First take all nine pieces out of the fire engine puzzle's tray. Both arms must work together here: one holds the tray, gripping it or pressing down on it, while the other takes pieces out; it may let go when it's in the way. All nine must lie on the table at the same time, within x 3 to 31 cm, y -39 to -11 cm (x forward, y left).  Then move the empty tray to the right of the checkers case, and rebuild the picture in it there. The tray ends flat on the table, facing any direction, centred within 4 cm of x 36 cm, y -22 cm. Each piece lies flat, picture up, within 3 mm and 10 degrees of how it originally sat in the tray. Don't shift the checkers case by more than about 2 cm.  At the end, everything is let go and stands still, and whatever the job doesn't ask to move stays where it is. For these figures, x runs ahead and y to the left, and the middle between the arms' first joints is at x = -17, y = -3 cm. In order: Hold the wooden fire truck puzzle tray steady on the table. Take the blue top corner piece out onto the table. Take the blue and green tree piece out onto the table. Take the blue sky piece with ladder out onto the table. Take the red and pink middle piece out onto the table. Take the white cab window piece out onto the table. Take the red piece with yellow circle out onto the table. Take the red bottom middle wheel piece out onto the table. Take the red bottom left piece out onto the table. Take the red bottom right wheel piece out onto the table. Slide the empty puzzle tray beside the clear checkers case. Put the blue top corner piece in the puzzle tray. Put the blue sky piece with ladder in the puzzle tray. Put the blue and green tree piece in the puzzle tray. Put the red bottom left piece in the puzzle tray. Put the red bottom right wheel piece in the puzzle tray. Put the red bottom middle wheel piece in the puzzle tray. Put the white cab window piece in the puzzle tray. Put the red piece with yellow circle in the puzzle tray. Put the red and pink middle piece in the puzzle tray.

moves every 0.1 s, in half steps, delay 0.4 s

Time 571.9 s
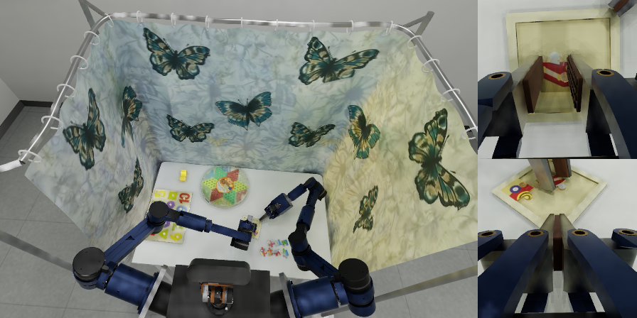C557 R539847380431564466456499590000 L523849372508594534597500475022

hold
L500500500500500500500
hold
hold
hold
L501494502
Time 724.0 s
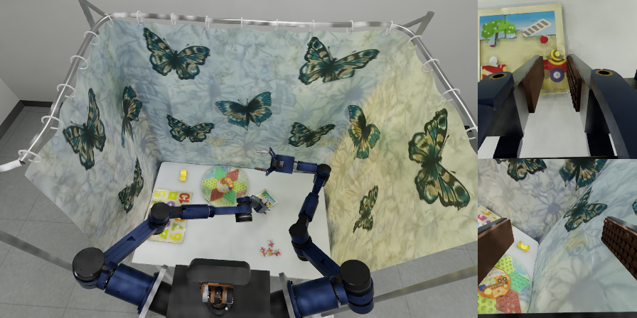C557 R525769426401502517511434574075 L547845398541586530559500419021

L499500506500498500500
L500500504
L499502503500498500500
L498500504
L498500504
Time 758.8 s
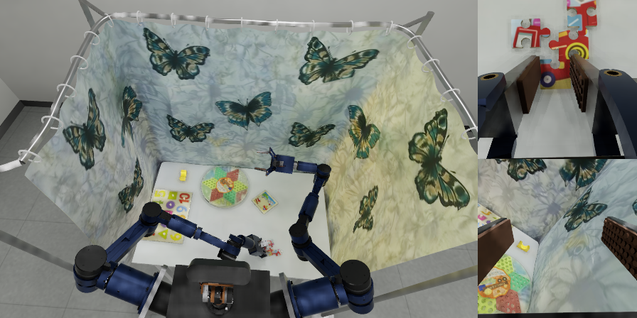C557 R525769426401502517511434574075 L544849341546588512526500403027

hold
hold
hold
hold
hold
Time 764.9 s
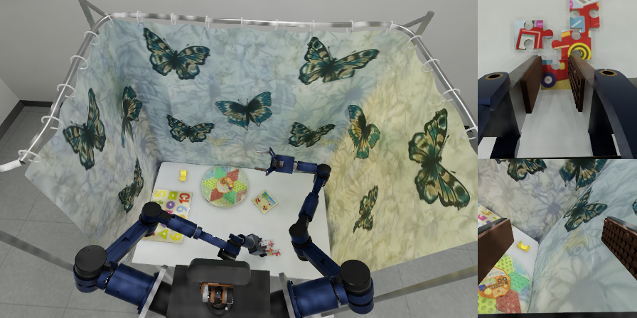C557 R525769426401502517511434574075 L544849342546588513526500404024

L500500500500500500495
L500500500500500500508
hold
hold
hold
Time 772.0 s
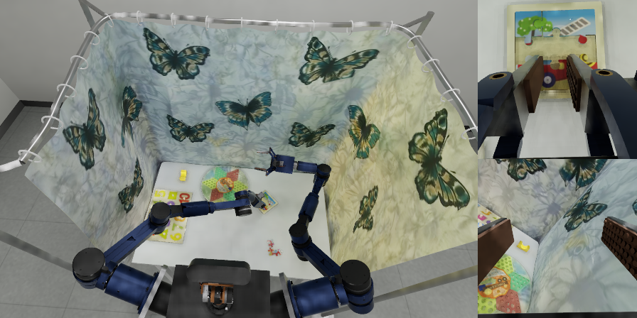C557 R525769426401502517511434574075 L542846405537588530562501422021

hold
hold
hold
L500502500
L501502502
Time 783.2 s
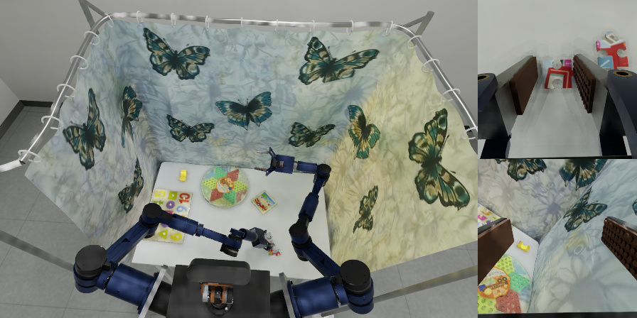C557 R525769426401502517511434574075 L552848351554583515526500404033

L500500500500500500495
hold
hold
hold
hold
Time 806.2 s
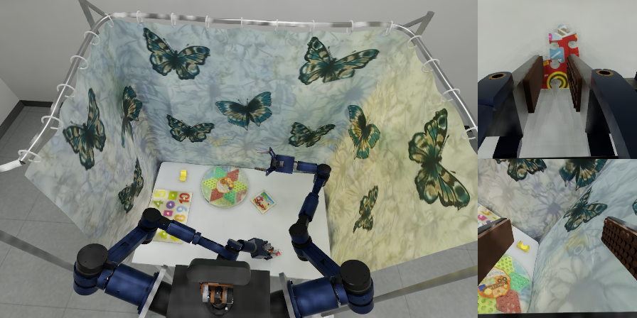C557 R525769426401502517511434574075 L553848339558580514522501402022

hold
L499494498
L499486498
L500486512500498500500
L500490526500494500500
L498492530500494500500
L498492527500496500500
L500492529500494500500
L500492529500494500500
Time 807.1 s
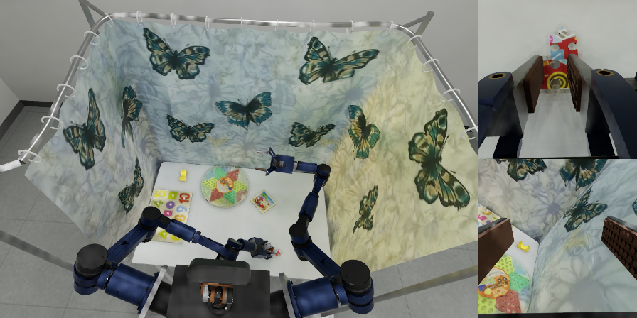C557 R525769426401502517511434574075 L552847340557581514523500403022

L500492529500494500500
L501494523
L500496522500496500500
L498498527500494500500
L498500530
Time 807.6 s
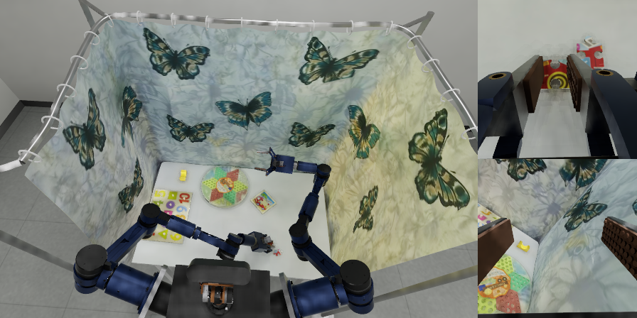C557 R525769426401502517511434574075 L552845347556581517528500404022

L500500529500494500500
L500498529500494500500
L498498527500494500500
L498498530
L499500520500496500500
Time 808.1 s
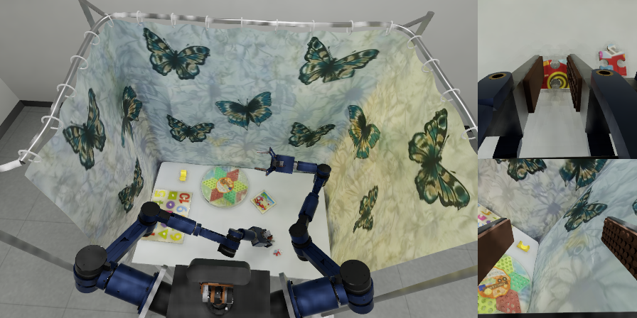C557 R525769426401502517511434574075 L552844354556581519533500405022

L499500520
L499500524500496500500
L500500529500494500500
L500498529500494500500
L500498529500494500500
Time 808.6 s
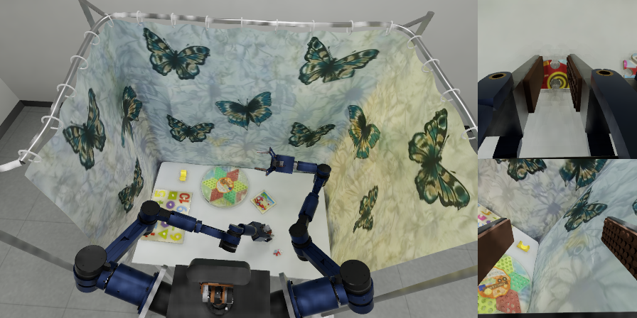C557 R525769426401502517511434574075 L551844361555581521537500407022

L500500529500494500500
L498500527500494500500
L499500517
L500500519500496500500
L500500526500494500500
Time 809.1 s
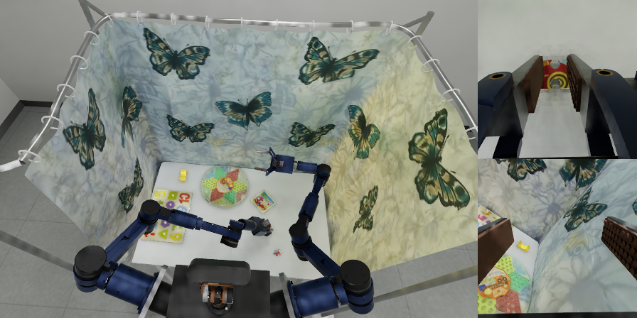C557 R525769426401502517511434574075 L551844369553581525542500409022

L500500529502494499500
L498500527500494500500
L498500527
L501498528500496500500
L500500529502494499500
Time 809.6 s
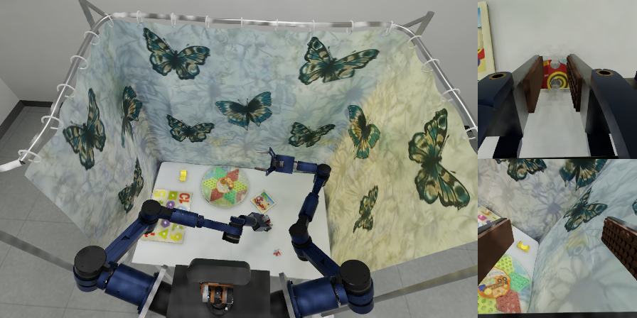C557 R525769426401502517511434574075 L551844375552581527546500411022

L499500517
L499502517500496500500
L499500524500494500500
L500500529500494500500
L500500529500494500500
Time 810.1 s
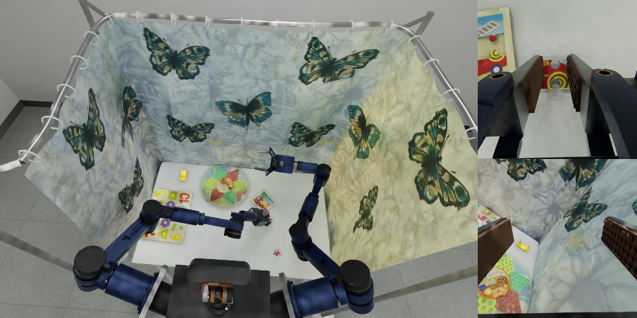C557 R525769426401502517511434574075 L550844382551581530550500413022

L500502529500494500500
L498502527500494500500
L500500526
L502500518500498500500
L501500516500496500500
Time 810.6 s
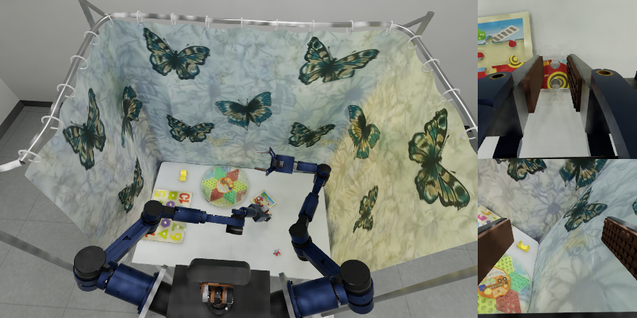C557 R525769426401502517511434574075 L550844389550581532554500416022

L499502517500496500500
L500502519500496500500
L499502517
L500502514500496500500
L500500514
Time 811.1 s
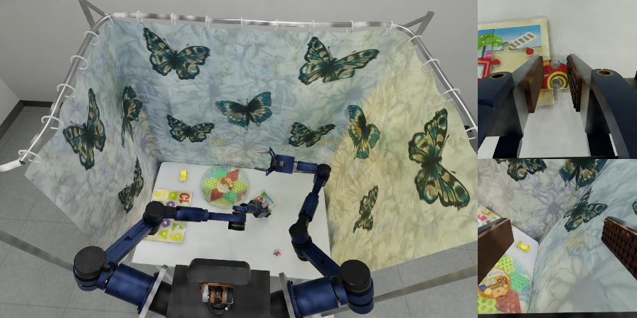C557 R525769426401502517511434574075 L550844395548581534557500418022

L500500512
L500502512500498500500
L500502512
L499500510500498500500
L500500507
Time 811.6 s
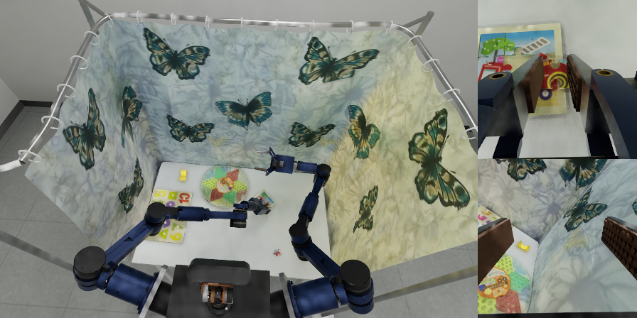C557 R525769426401502517511434574075 L550845399547581536560500420022

L500500507
L500500507500498500500
L502500506
L500502504
L500502504
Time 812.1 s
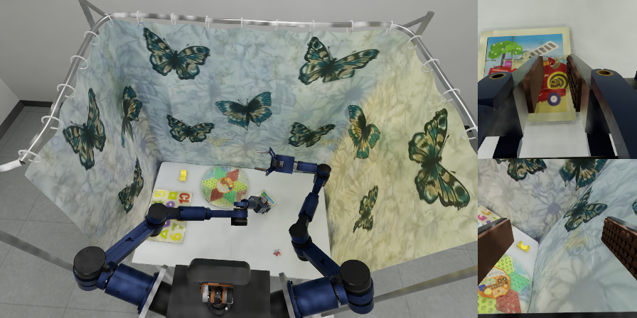C557 R525769426401502517511434574075 L549845402547581536561500421022

L500500504500498500500
L500500504
hold
L500500504
hold
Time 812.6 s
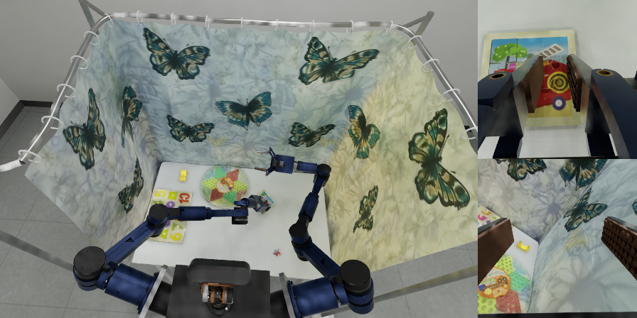C557 R525769426401502517511434574075 L550845404546581537562500421022

L500502500
L500504500
L500504500
L500506500
L500504500
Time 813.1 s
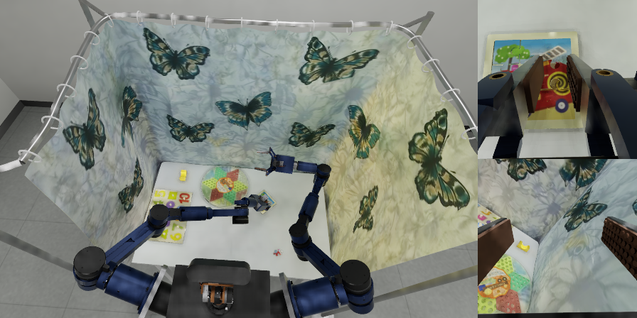C557 R525769426401502517511434574075 L550845404546581537563500422022

hold
hold
hold
hold
L501502497
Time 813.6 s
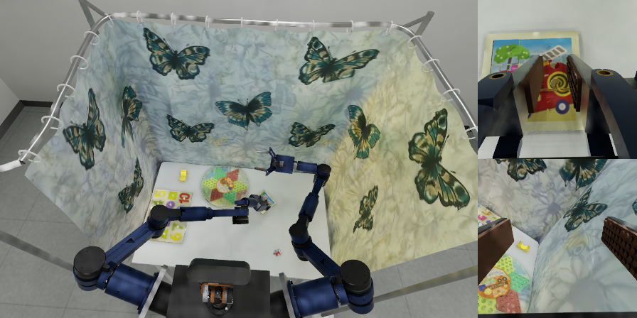C557 R525769426401502517511434574075 L550846405546581537562500422021

L501504497
L501504497
L502504499
L502504499
L501506497500502500500
L499504498
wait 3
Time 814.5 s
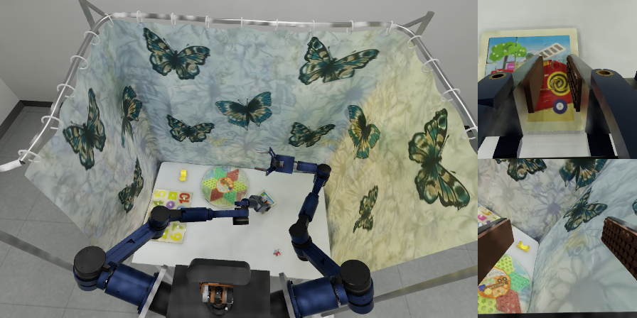C557 R525769426401502517511434574075 L550847404546580537562500422021

hold
L500500500500500500517
L500500500500500500517
L500500500500500500513
hold
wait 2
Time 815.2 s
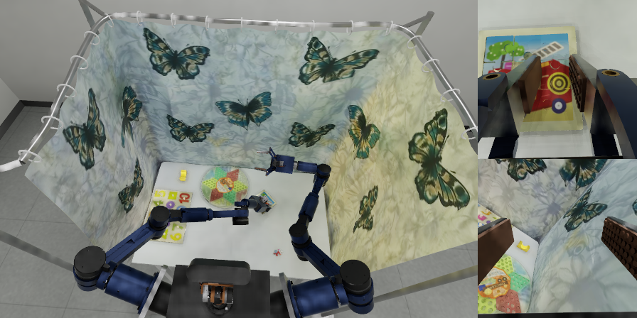C557 R525769426401502517511434574075 L550847404547580537562500421031

hold
L500496500
L500490500
L496490500
L493494500
L492498498
L492498498
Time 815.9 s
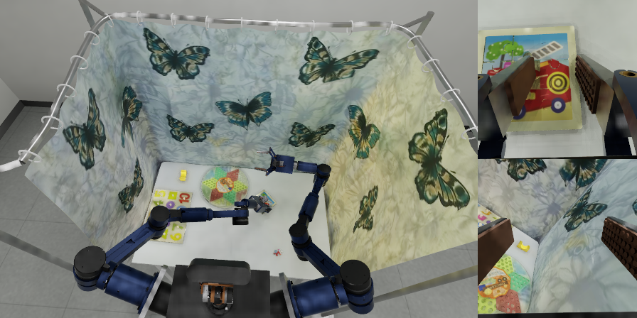C557 R525769426401502517511434574075 L550847403547581537561500421037

L493498500
L493496500
L493498500
L494498499
L496498500
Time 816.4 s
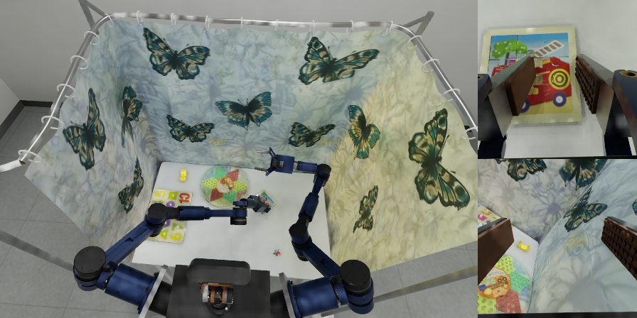C557 R525769426401502517511434574075 L549846403547580536561500421037

L496498500
L494498499500498500500
L496498498
L496498498
L496498500
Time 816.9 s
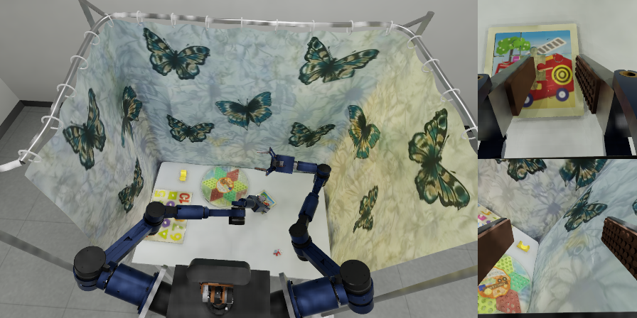C557 R525769426401502517511434574075 L547845403547580536561500421037

L496500500
L494500499
L494498499
hold
hold
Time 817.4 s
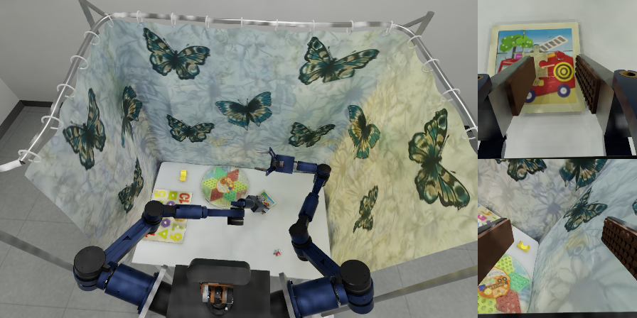C557 R525769426401502517511434574075 L546844403547580537562500422037

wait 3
L513500461498506501500
L536498372499522503500
L549490307500536500500
L535486337499530498500
L512492430500512500500
